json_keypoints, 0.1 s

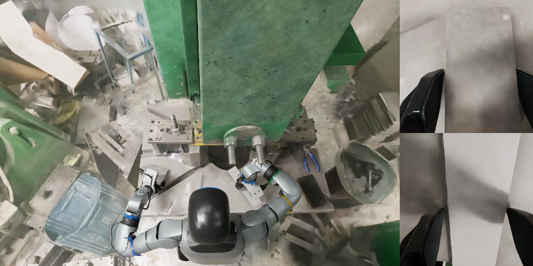R 211 -158 12, 0 0 -100, -50 86 0, 54. L 244 228 14, 65 -25 -71, -34 -94 1, 58. Camera -84 21 1053, 48 1 -88, -3 -100 -2
{"right": {"points": [210.7, -157.7, 132.1, 229.2, -189.5, 12.0, 191.9, -125.6, 12.1]}, "left": {"points": [165.6, 258.4, 99.5, 230.6, 191.9, 14.2, 257.5, 265.1, 13.3]}}

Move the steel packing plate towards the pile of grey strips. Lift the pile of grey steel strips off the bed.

{"right": {"points": [209.1, -157.6, 125.9, 223.2, -184.1, 5.7, 192.6, -131.2, 6.0]}, "left": {"points": [165.5, 258.0, 99.5, 232.6, 197.0, 14.2, 255.4, 259.3, 13.5]}}
